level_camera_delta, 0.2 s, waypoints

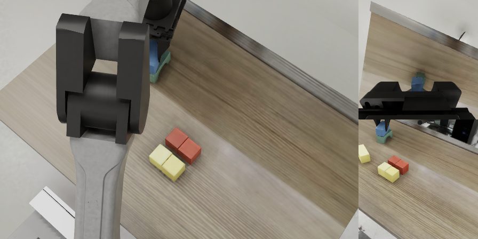R -51 700 464, 3 100 8, 95 0 -30, 25. Camera 750, 0 90 43, 100 0 0

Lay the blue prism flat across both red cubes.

R501476497505499499475
